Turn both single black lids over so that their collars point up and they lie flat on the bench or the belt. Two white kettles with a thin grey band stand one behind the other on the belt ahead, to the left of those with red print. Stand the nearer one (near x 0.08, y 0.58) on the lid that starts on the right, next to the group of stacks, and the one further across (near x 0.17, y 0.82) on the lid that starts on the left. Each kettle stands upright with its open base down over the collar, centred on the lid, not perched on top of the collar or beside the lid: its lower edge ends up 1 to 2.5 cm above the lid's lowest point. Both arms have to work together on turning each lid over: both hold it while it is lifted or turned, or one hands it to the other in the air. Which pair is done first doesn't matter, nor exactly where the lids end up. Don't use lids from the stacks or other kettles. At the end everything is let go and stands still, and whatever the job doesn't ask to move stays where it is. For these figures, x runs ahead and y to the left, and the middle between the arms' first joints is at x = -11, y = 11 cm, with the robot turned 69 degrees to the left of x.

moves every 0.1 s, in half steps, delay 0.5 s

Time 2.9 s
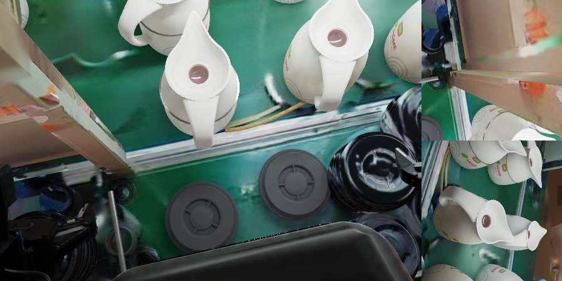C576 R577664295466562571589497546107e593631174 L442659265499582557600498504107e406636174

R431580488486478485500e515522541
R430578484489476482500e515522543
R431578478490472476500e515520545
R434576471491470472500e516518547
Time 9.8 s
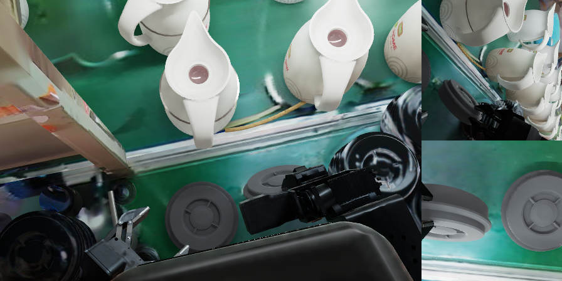C576 R534702274488599508469489595021e610641233 L483683258563547562572494431082e399621165

R486478520493494503490e496486548 L512508498
R486480520496496501490e500482551 L511508498502506498500
R489480514490492500490 L512508498504508499500
R487480518492492501490 L512508500504506499500
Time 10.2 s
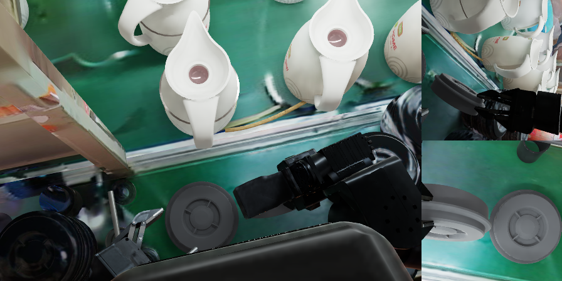C576 R531697274488599489460505591021e609641241 L487686258569543558566495425076e400624166

R487482518494492501490 L512506498503506496500
R485482514491492503490e496480546 L512506498503506496500
R487484514493494503490e498474550 L510508500502504498500
R492484521498496500490 L510506500502504498500
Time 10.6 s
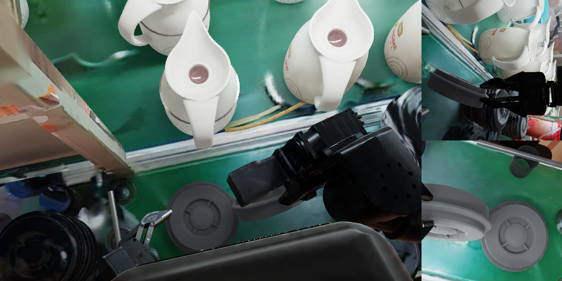C576 R529694274488597479455514588021e607639248 L490687257572541557563496423076e402626166

R491488515498496500490 L510504500502504498495
R488488510496494501490 L508504499502504498495
R490490509496494501490e498476536 L509504497
R490490512498496502490e501470541 L506504499502504500500
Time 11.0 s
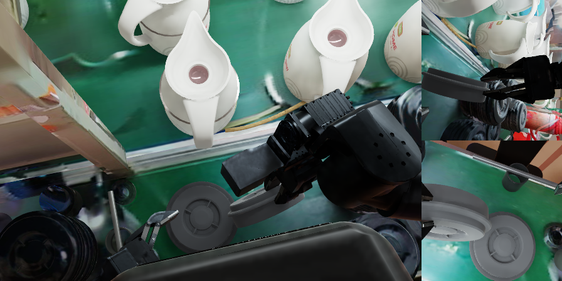C576 R527691274489594468450523583021e605638254 L492688257575539554560497420076e403628167

R497488518502496500490 L508502499
R493490515500498502490 L506504501502502498500
R494494509 L506504499
R492494511500498502490e499474530 L504504499502502500500
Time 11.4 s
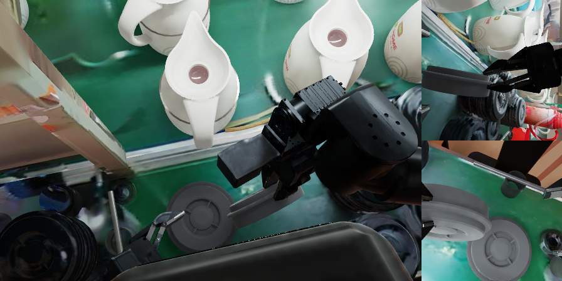C576 R525689273491591460446529579021e604635260 L494689257576537553558498418071e404630168

R492494509e500470535 L504500499
R499492520504498499490 L504502499500502498500
R496492511502498500490 L506502499
R495494507500498502490 L504502499500502500500
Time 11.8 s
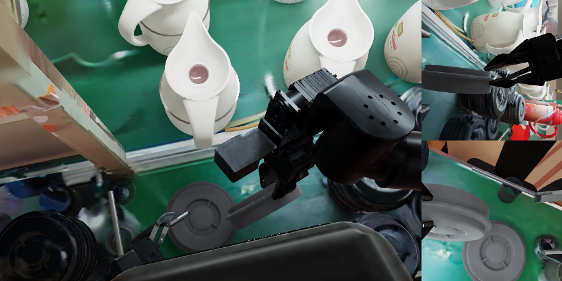C576 R525687274492590458445531577021e604632264 L495690257578536552556498417071e404631168

R493494507498498502490e498478524 L504502499502504500500
R492494511e497474528 L504504499
R497494518504498499490 L504504499
R496494511502496500490 L506502499500502498500
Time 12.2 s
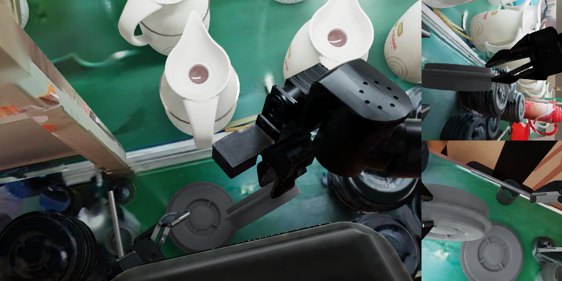C576 R524686275493589455444534576021e604628269 L495690256578535551555499417071e405632169

R493494507500496502490 L506502499
R493494507500498502490 L504502501
R493496507e497480520 L504500501502502498500
R494498509e499480518
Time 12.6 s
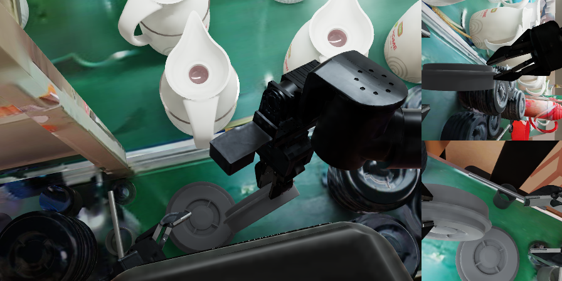C576 R524686274493587452443536574021e603626272 L496691256579535550554500416071e405632169

R500498514
R498498510
R497500508
R497498504
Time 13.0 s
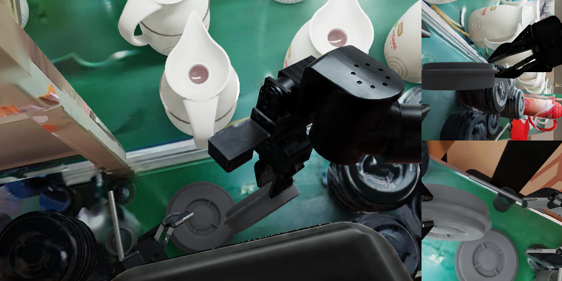C576 R523685274494586449441538571021e602626273 L497691256580534550553500415071e406633169

hold
hold
hold
hold
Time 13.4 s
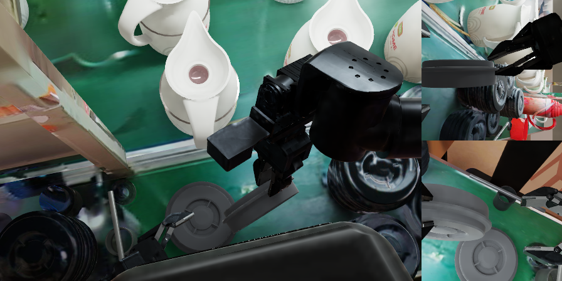C576 R523685275494587450441537572021e602623275 L497691256580534549553500415071e406633169

hold
L516510511e518518503
L557528536498500500500e558556516
L596532557e590580531
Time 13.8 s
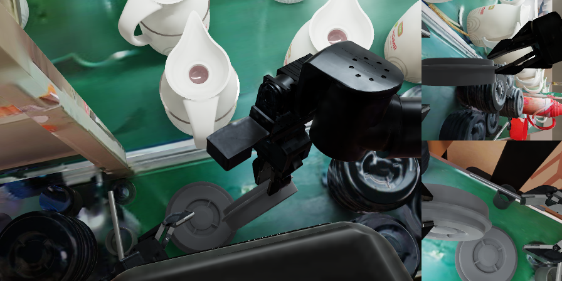C576 R523685275494587451441536572021e602623275 L497691256580533549552500415071e408635170

L590514554498500498500e579566534
L544500530e537530520
L508500512
L498504502
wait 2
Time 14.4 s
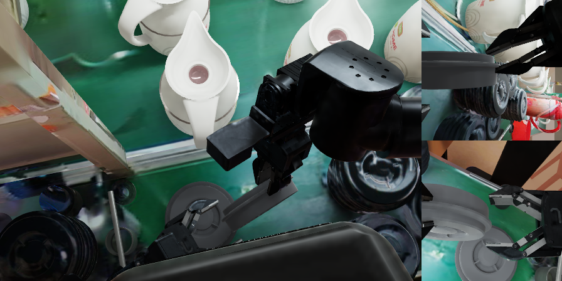C576 R523685275494587451441536572021e602623275 L512696264581534548552498415071e417643173

L500500498500500500460
L500500500500500500460
L500500500500500500460
L500500500500500500460
